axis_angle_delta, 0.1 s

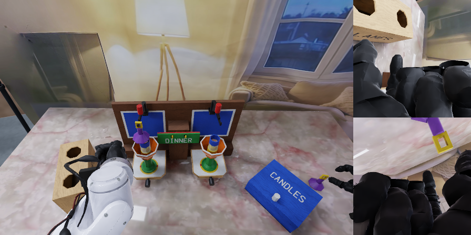R 445 -572 95, 71 56 -43, -63 78 -2, 35, tips -19 -127 181, -16 -175 184, -18 -134 104, -4 -136 98, 14 -135 95. L 392 237 203, -1 59 -81, 100 -3 -3, 28, tips 9 134 195, 10 173 183, 1 131 108, 14 131 99, 30 132 94. Camera 84 -9 723, 71 2 -70, 3 -100 0

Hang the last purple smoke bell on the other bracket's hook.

right position: -0.5 -0.1 -1.4; rotation: 0.30 0.27 -0.91 1.6; gripper: 3.8; thumb: 0.1 -0.1 0.0; index: 0.0 0.1 0.0
left position: 0.0 0.0 0.0; rotation: -0.33 -0.64 -0.69 0.1; gripper: 3.0; thumb: 0.0 0.0 0.0; index: 0.0 0.0 0.0
